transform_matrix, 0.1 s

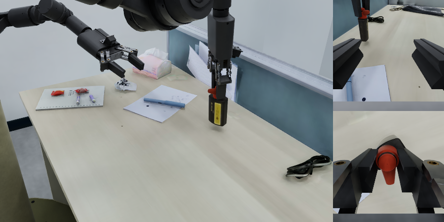R 583 -212 127, 9 3 -100, -34 -94 -6, 23. L 430 -3 142, 27 -92 -29, -96 -28 -1, 60. Camera 64 -815 511, 44 75 -50, 86 -51 0
right matrix: 0.935 -0.342 0.089 0.583 -0.345 -0.938 0.026 -0.212 0.075 -0.055 -0.996 0.127; gripper: 0.023
left matrix: 0.073 -0.960 0.269 0.430 -0.276 -0.279 -0.920 -0.003 0.958 -0.007 -0.285 0.142; gripper: 0.060

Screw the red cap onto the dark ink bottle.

right matrix: 0.934 -0.339 0.110 0.614 -0.344 -0.939 0.026 -0.227 0.094 -0.062 -0.994 0.119; gripper: 0.005
left matrix: 0.096 -0.953 0.288 0.427 -0.311 -0.304 -0.900 0.062 0.945 -0.003 -0.326 0.141
